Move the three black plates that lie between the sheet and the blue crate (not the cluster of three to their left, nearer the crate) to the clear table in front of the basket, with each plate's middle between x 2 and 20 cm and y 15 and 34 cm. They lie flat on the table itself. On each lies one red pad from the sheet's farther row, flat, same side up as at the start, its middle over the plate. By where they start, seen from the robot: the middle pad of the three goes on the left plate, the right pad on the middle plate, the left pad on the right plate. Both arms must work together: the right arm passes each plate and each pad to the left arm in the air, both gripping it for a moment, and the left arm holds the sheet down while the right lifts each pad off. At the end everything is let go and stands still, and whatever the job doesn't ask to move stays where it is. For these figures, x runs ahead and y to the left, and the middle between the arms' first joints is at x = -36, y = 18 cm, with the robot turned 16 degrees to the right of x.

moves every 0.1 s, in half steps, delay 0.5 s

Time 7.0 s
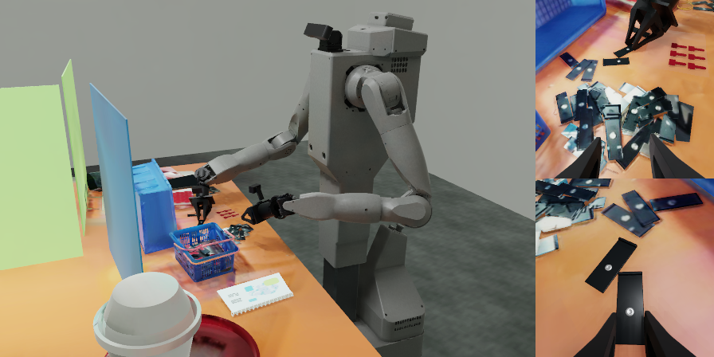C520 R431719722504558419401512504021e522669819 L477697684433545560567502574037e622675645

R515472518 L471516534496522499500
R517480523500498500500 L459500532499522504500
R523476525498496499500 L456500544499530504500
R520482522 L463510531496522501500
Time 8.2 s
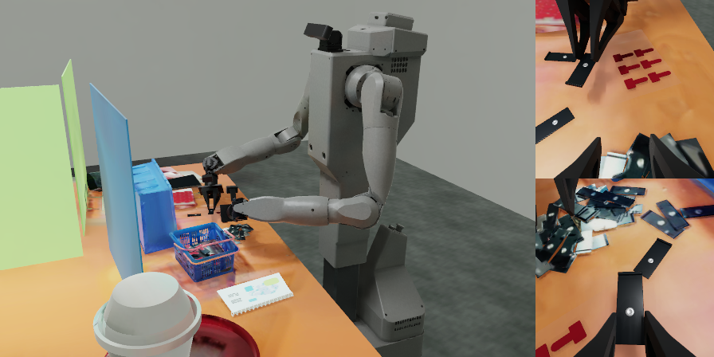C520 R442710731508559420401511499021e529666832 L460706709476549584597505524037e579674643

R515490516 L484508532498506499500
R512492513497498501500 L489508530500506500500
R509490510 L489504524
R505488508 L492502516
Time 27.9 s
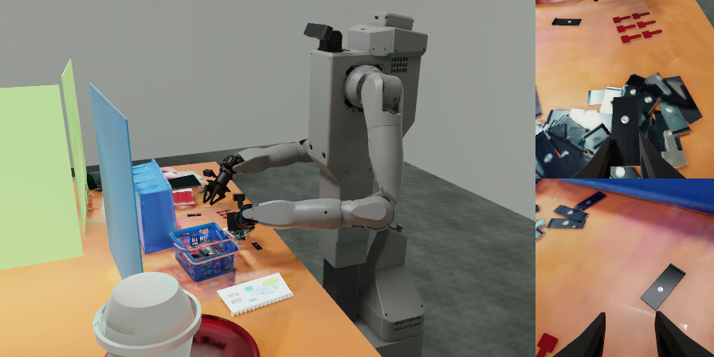C520 R434709742450558436426510567037e560677822 L471707685471553580595507530021e594672633

R484512490498526499500 L539530435496490499500
R482508491500524500500 L534528447499492497500
R485504499502518501500 L529522466
R484506498500520500500 L518524479501498498500
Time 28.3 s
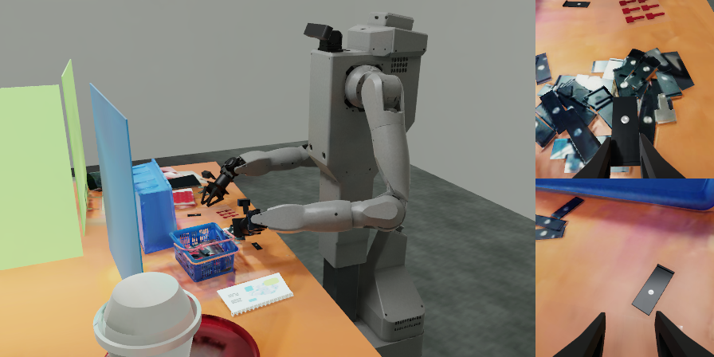C520 R431710742442558444437511577037e564680813 L475710675467554577593507535021e601670629

R478512501502526501500e505506451 L512530483500496500500
R479512499503526499500e503506450 L512532485
R491506490499514497500 L514524492
R488506491498514499500 L507510498
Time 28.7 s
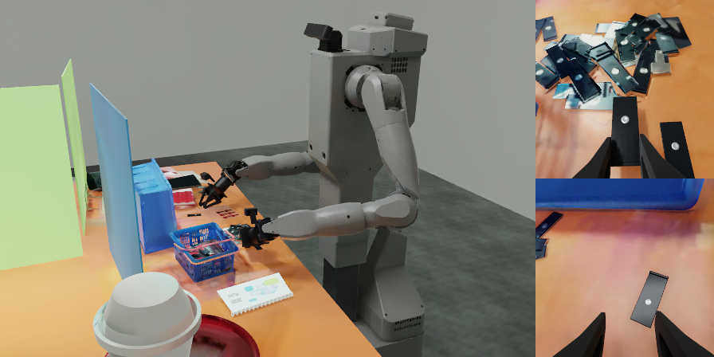C520 R429711738433557453450512586037e568683800 L481715663463556574591507541021e608668626

R485512499502520501500
R488514498502520501500
R490510492500518500500
R492508497500512500500
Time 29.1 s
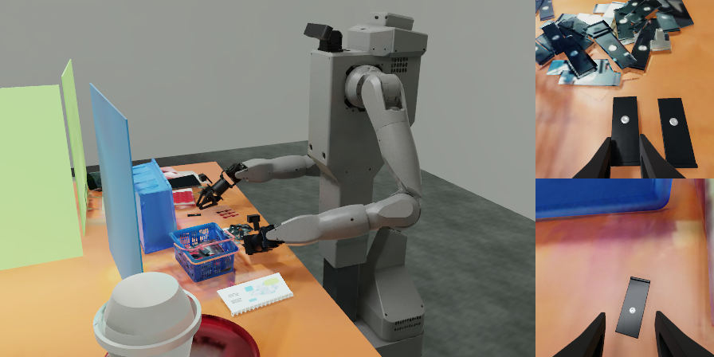C520 R425712739427558462462511592037e568684792 L483720661461556573590507542021e610668626

R492508499500514500500e497500486
R492512504502522501500e498500482
R494512506502516501500
R499506497
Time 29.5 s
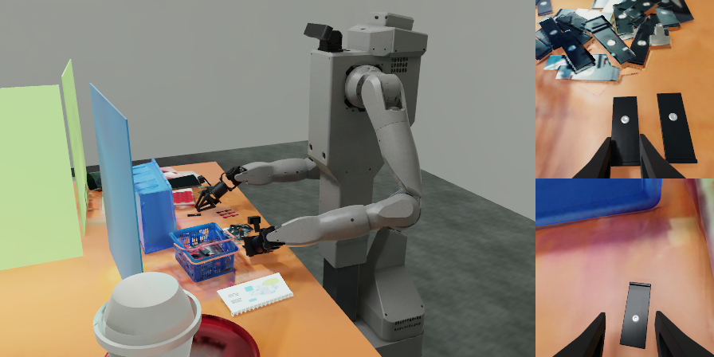C520 R424715738424558471473512596037e569684785 L483720661461556573590507542021e610668626

hold
hold
hold
hold
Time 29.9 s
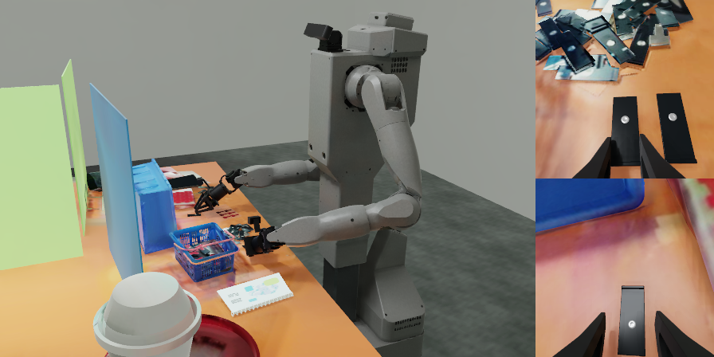C520 R422716740421558481484510598037e569684781 L483720661461556573590507542021e610668626

R501510498 L500500500500500500514
R501516496 L500500500500500500510
R501516496 L500500500500500500505
R503514499e492500521
R500514500e490502526
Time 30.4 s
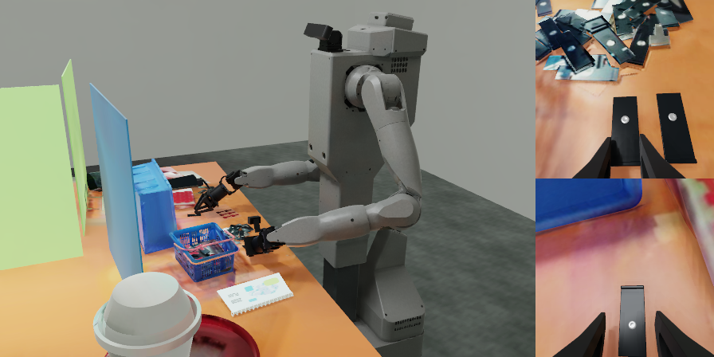C520 R422717739421558481484511598037e569684780 L483720661461556573590507542021e610668626

R499516502
R498518512
R501516509501502496487
R504514506501500496487
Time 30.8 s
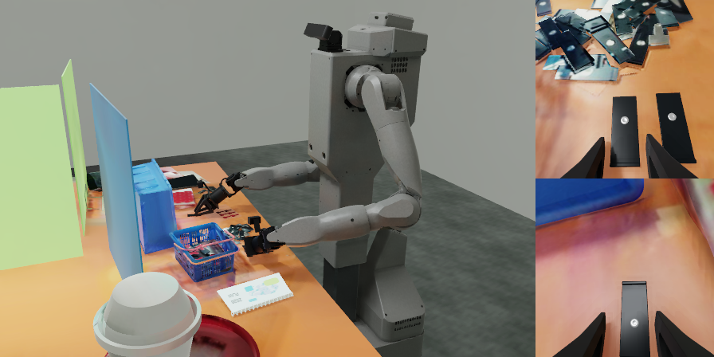C520 R422719737421558481485512598037e569684781 L483720661461556573590507542031e610668626

R505512504501500496493e498500510
R505510504
R504510506
R504510506
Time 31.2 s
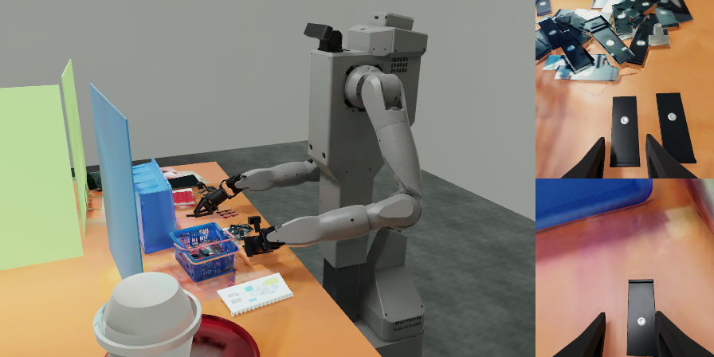C520 R421719736420556480484512598032e568684782 L483720661461556573590507542031e610668626

R505510504503500499495
R506508502503500499495
R503508503
R504506501
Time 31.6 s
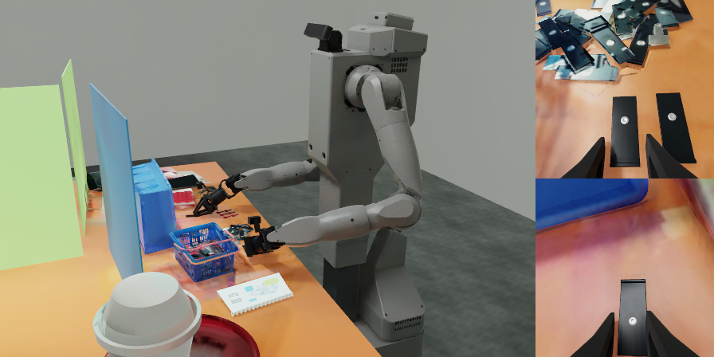C520 R421720737420556480485512598024e567684783 L483720661461556573590507542031e610668626

R504506501
R504506501
R504506501
R504506501
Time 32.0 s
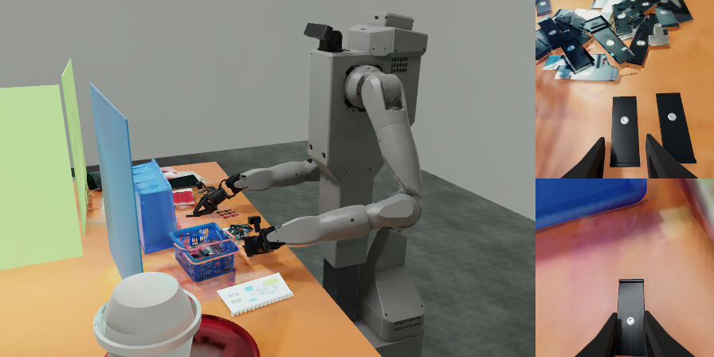C520 R421720737420556481485512598020e567684783 L483720661461556573590507542031e610668626

R502504501
R502504501
R502504501
R502504501
R504504501
R502504501
R502492501
R502480501
R502482501
R498484499
R496486499
R494486498
R494488498
R494490498
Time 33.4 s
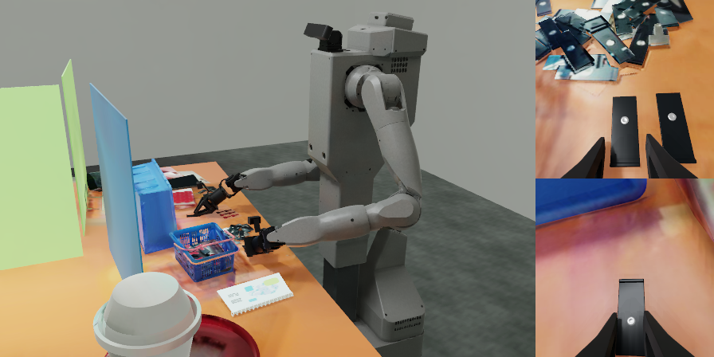C520 R422720738421558481485511598019e568684783 L483720661461556573590507542031e610668626

R496492499
R496494499
R498496499
hold
R498484499
R498468499
R498480499
R499500497
R498510499e492500516
R500510500501500498519e492500516
R499502502500498500519
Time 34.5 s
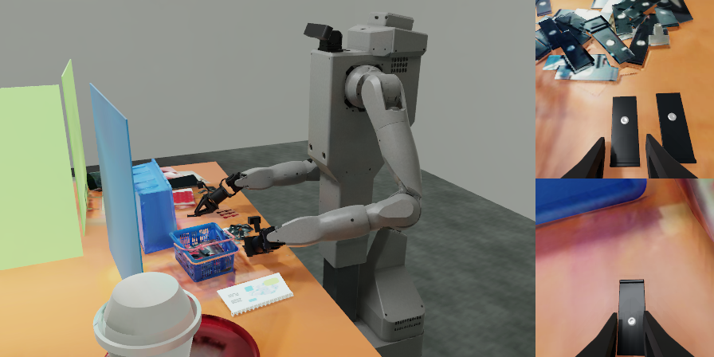C520 R422717738421558481485511598019e568684784 L483720661461556573590507542031e610668626

R498498506500500500511
hold
hold
hold
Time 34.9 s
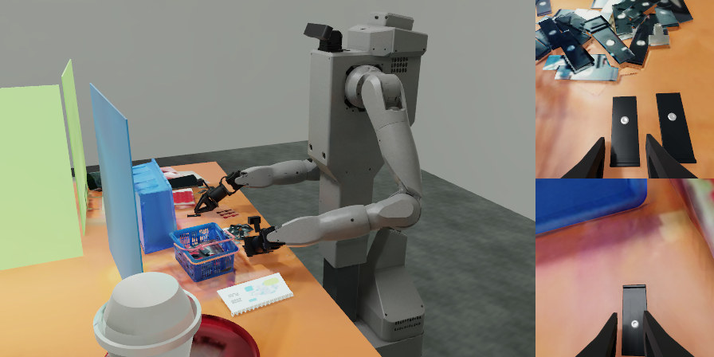C520 R423717736421558480484512598027e568684784 L483720661461556573590507542031e610668626

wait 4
R494508498502500494500
R488512498504498489500
R482510498503498486500
R484500498501498492500
R492502497e485500512
R499512497e492500516
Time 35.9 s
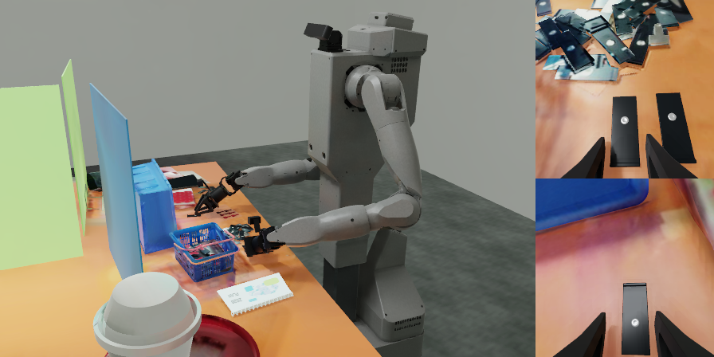C520 R423718737422559481484511598037e566684785 L483720661461556573590507542031e610668626

R499518504
R499516502
R503512499500500500487
R504512499501500498487
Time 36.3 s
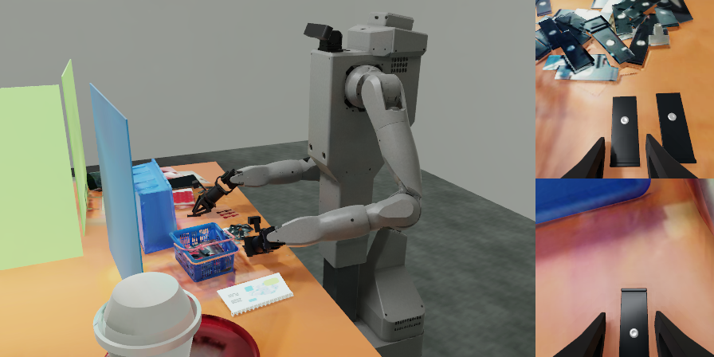C520 R420718737426564480484512598037e562684785 L483720661461556573590507542031e610668626

R505510498501500498493
R504508495
R503508497
R503508497
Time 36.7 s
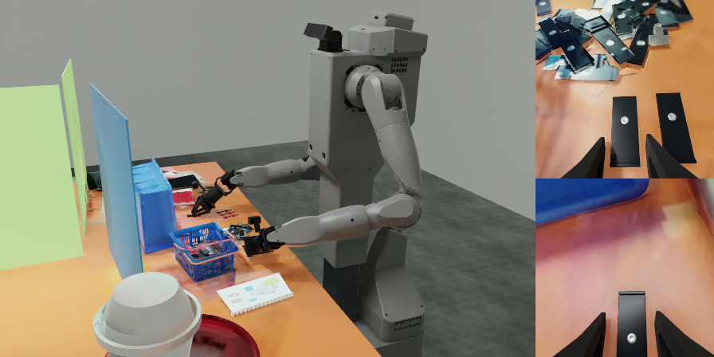C520 R419720737425563481485511598032e562684786 L483720661461556573590507542031e610668626

R503508497501498498495
R503508497501498498495
R503508497
R503508497
R503506497
R503506497
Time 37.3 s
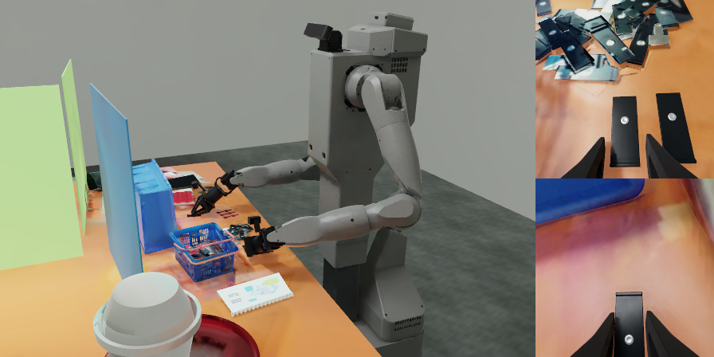C520 R419720738425563482485511598022e562684786 L483720661461556573590507542031e610668626

R505508498
R505508498
R503508497
R503506497
R503506497
R503508497
R503506497
R503508497
R501498496 L499488502
R501490498 L497478503
R501486496501490498500 L490466516500502500507
R499482497500480500500 L486460527502506501507
R498474506501470503500 L476460542504510501500
R500470513501466503500e462486605 L464460553504512501500
R496474516503480503500e469486580 L469470538501508503500
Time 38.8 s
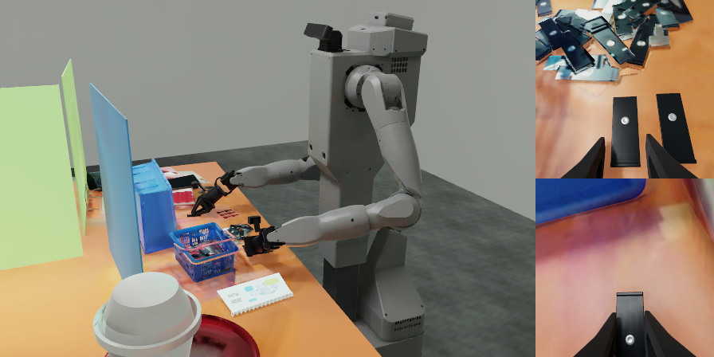C520 R419720738426564481484511598021e561684788 L482718661461556573590507542031e610668626

R502470513503476503500e469482580 L468476546501508503500
R514466503501468503500 L469482555502510501500
R510470502501476503500 L477486540502508501500
R506474513502478505500 L468486546503508503500
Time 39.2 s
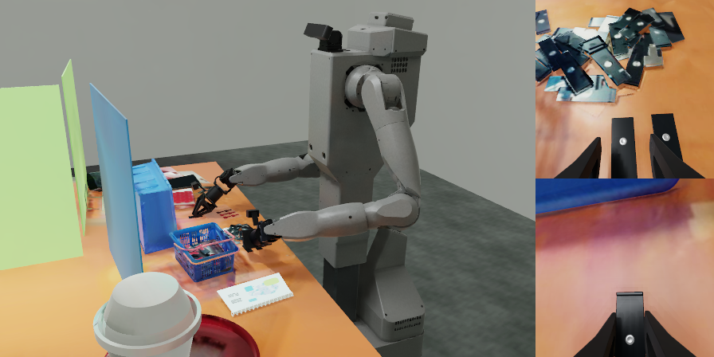C520 R421719735432565467466513593021e557683797 L480713666466556576592505538037e607668626

R517474506501470504500 L467488556502512501500
R516480502501478503500e471472568 L470490536502508501500
R511478510503478503500e466466571 L467486543503508503500
R519478507501468504500 L469492557502510501500
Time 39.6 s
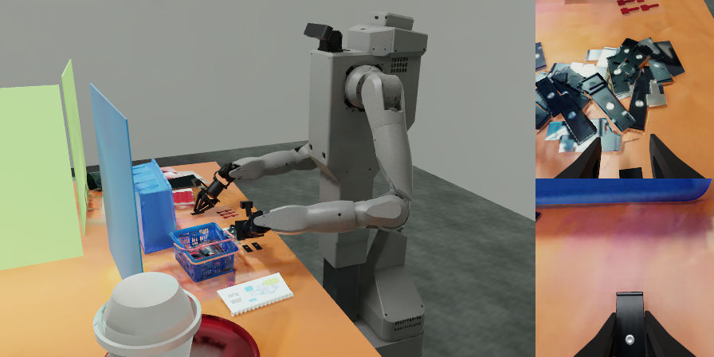C520 R424714735439566455449511585021e552679813 L475709677470554579595506532037e599670629

R512478502501476504500 L476496542500508500500
R507480509502480505500 L471492549503508503500
R520478499501470504500 L469494557504512501500
R517484495499476504500e468466546 L473496539502508501500
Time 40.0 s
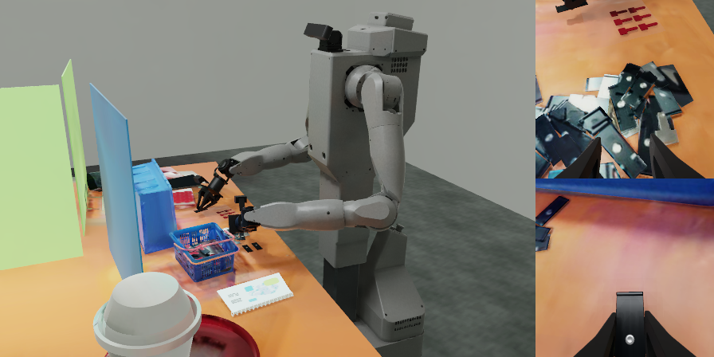C520 R428713736448566446436512576021e547674825 L469706685474552581596506527037e592672633

R507484509502478505500e466462547 L469490544501508503500
R515480505501470504500 L470494559501512503500
R512484502501476504500 L476500542502508501500
R509486505502478507500 L471494549504508501500
